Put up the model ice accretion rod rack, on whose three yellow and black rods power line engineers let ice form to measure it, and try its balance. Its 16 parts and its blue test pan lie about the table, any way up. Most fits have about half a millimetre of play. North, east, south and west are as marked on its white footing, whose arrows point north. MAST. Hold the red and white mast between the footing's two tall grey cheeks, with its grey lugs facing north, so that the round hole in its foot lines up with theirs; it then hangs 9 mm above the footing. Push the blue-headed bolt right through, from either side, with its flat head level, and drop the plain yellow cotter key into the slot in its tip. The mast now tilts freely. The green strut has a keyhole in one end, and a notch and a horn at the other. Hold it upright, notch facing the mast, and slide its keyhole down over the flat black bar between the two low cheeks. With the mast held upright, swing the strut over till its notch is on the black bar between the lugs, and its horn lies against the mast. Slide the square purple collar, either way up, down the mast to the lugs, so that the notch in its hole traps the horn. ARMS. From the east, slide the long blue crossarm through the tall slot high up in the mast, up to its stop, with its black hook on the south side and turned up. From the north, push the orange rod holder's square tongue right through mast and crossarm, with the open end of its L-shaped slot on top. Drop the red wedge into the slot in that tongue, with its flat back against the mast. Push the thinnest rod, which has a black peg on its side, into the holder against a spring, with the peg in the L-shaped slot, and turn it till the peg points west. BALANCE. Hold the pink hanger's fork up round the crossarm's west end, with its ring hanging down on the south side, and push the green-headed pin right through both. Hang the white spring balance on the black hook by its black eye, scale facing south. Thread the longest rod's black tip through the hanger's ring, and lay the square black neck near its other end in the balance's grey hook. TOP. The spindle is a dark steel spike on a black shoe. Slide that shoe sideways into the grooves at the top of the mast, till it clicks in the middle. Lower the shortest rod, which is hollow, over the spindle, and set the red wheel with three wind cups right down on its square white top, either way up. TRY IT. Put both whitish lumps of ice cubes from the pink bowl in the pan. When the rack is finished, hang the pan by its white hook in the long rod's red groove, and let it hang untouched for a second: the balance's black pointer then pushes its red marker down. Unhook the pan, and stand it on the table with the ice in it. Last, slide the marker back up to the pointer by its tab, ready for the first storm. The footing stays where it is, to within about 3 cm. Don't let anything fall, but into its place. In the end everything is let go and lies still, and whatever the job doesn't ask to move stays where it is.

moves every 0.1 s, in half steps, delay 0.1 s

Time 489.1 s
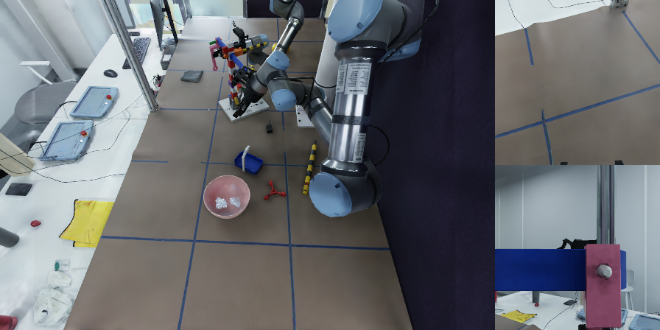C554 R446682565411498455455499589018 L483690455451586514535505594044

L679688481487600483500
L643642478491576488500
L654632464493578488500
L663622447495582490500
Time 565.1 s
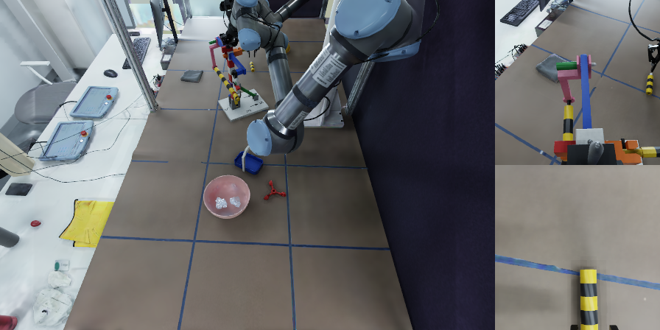C554 R501734645501598479401498488032 L475652531475582552589498546043

L504500494
hold
hold
hold
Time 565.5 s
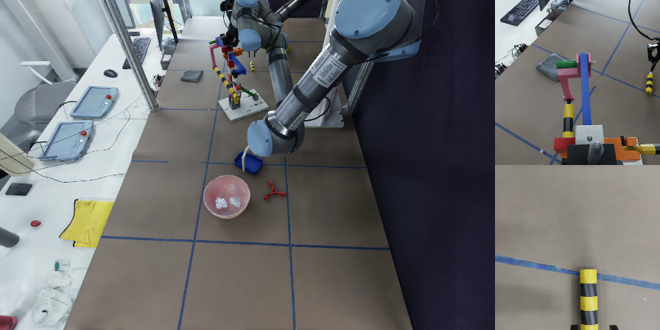C554 R501734645501598479401498488032 L475652530475582552589498546043

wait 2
L498500502
L496500504502502500490
L496500506
L494500508
L494500508
L494500508
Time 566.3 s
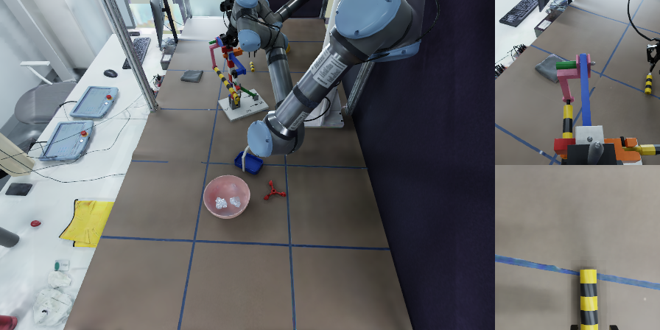C554 R501734645501598479401498488032 L475652530475582552589498546043

L494500508
L496500508
L496500508
L496500508
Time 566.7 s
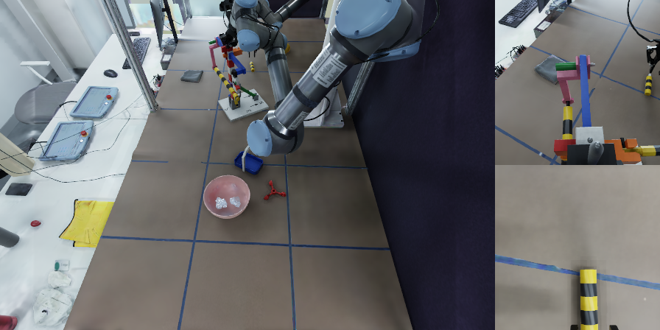C554 R501734645501598479401498488032 L475652531475581553589498545043

L497500510
L495500510
L495500510
L495500510
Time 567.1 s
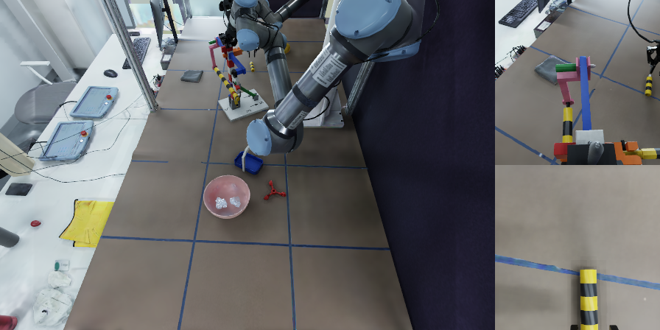C554 R501734645501598479401498488032 L474652532475581552589498545043

L496500508
L496500508
L496500508
L497500510
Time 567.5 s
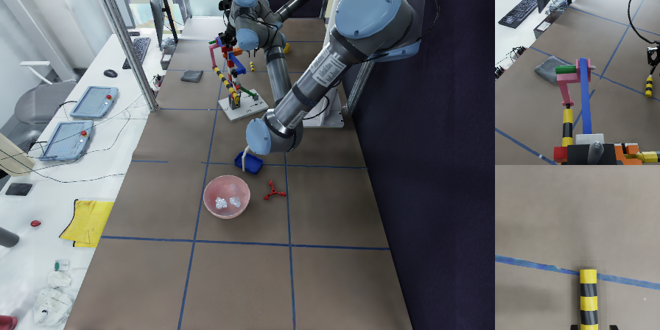C554 R501734645501598479401498488032 L474652533475581553589498545043

L497500510
L497500510
L497500510
L496500508
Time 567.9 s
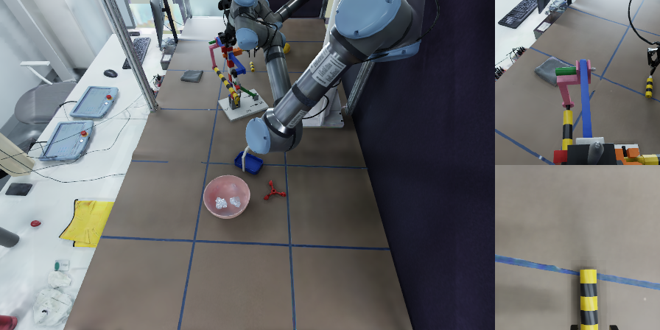C554 R501734645501598479401498488032 L473652534475581553589498545043

L496502508
L496502508
L497502510
L500500500
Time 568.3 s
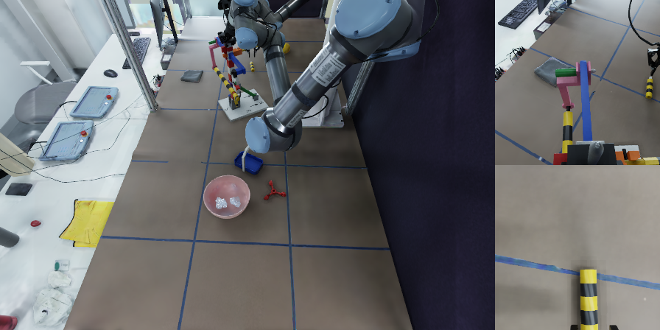C554 R501734645501598479401498488032 L473652534475581553589498545043

L500500500
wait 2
L500500500
L498500504
L498500504
L496500506
L496500508
L494500508
L496500508
L496500506
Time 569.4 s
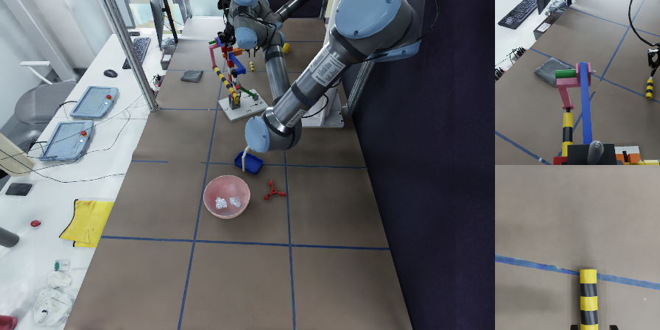C554 R501734645501598479401498488032 L473652535475581553589498545043

L498500504
L498500504
hold
hold
hold
hold
L498500504
L498500504
L498500506
L496500506
L498500506
L498500504
L498500504
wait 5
L498500502500500500516
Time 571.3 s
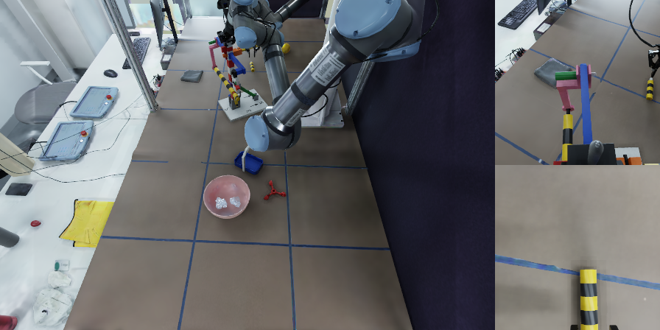C554 R501734645501598479401498488032 L472652536475581553589498545043

L498500502500500500516
L498500502500500500516
L498500502500500500516
L500500502500500500514
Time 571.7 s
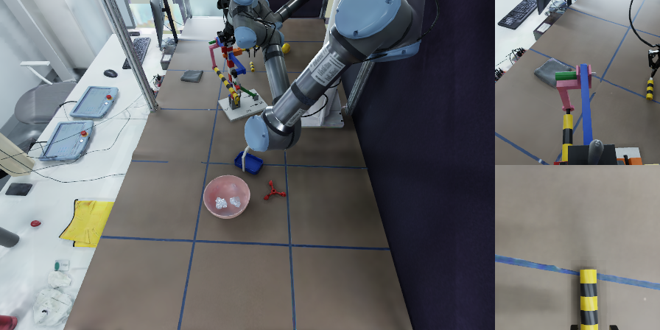C554 R501734645501598479401498488032 L472652536476582552589498545052

hold
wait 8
L504488494
L507476486
L515444471
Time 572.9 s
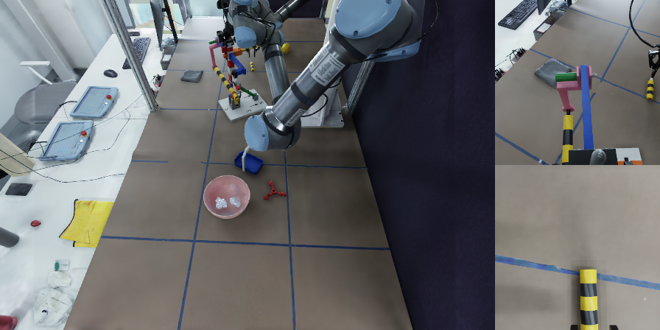C554 R501734645501598479401498488032 L472651536475582552589498545059

L518414459
L516382463
L512360469
L509348480
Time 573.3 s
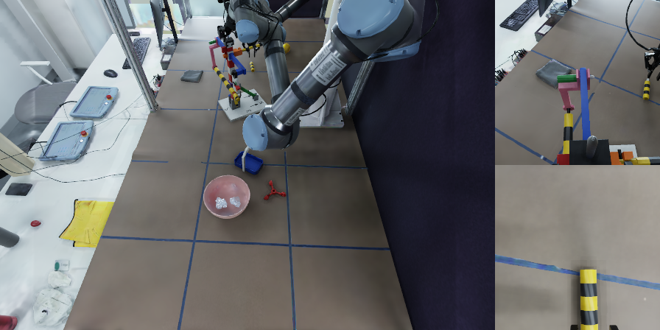C554 R501734645501598479401498488032 L474643532476582552589498545059

L505342488
L504364492
L502386496
L502422496
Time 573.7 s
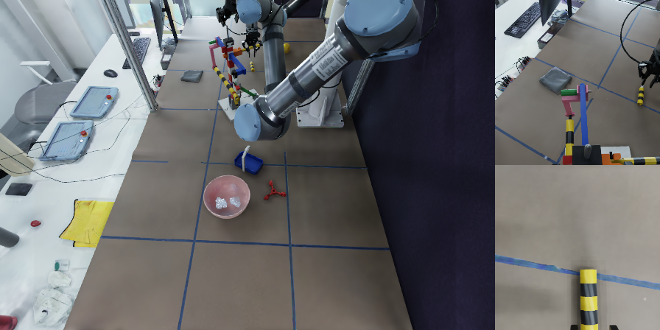C554 R501734645501598479401498488032 L475625531476582552589498545059

L500450498
L500472498
L500484498
L500492498
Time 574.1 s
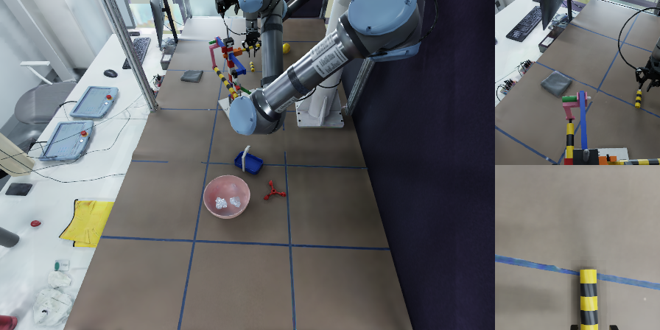C554 R501734645501598479401498488032 L475618530476582552589497545059

L500494498
L500496498
hold
hold
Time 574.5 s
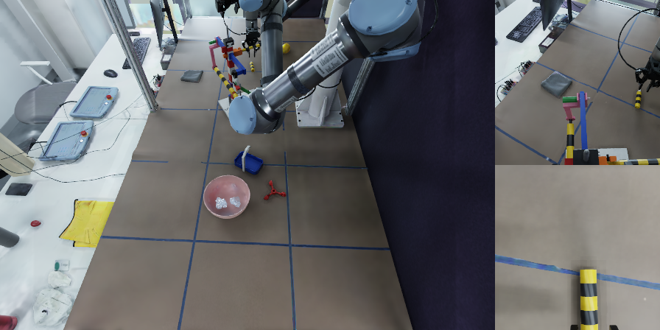C554 R501734645501598479401498488032 L475617530476582552589498545059

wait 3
L500506498500498498500
L497518486500492494500
L496536466497482486500
L495560442497470476500
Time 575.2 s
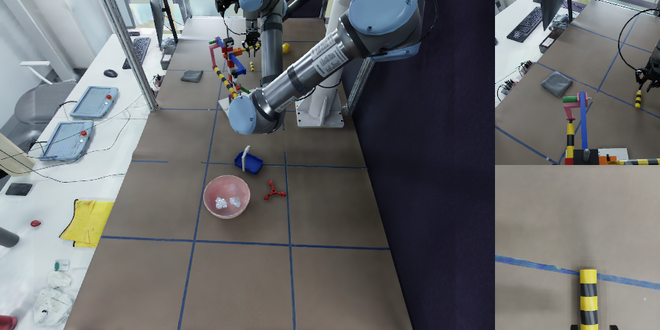C554 R501734645501598479401498488032 L475618530476582552589497546059

L496584416494458466500
L498604390494444456500
L503622366491432448500
L510636345489420443500
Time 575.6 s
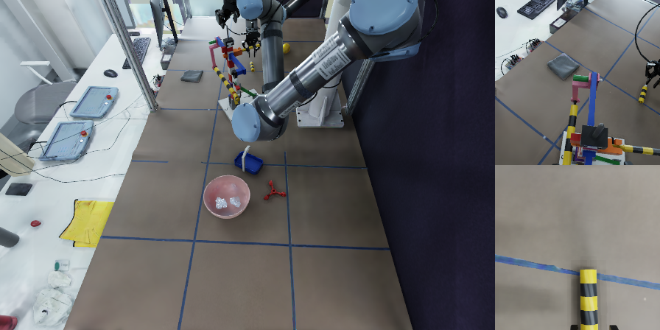C554 R501734645501598479401498488032 L474626521478585547579487559059

L519644325487408437500
L528650308485398435500
L539650294482390433500
L553648285480382433500
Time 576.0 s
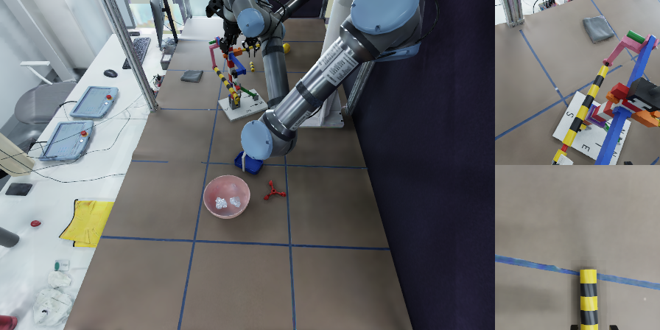C554 R501734645501598479401498488032 L476643501486592536548475584059

L545610331483408449500
L555604329481404449500
L565598324479400449500
L580600312475390447500
